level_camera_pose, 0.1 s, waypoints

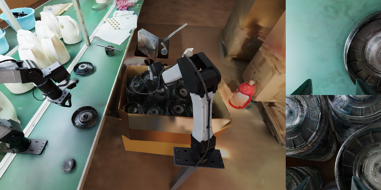R 52 673 656, -24 79 56, 95 9 29, 38. L -383 577 442, 6 99 16, 93 0 -36, 39. Camera 672, 0 76 65, 100 0 0
R513668414476579556595509529038 L404644360506599516593500464039

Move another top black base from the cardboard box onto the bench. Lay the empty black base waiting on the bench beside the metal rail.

R513668414476579556595508529038 L405645356506598520594501467038
